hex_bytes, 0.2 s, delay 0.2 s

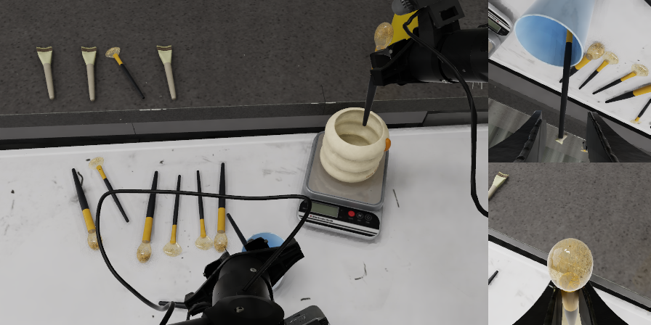R 191 428 489, -40 60 69, 87 1 50, 13. L -5 554 251, -4 71 70, -88 30 -36, 29. Camera 717, 0 81 59, 100 0 0

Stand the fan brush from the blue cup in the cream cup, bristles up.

7FB7FF8008077F8804FFF7FE8058487E47EC836B29
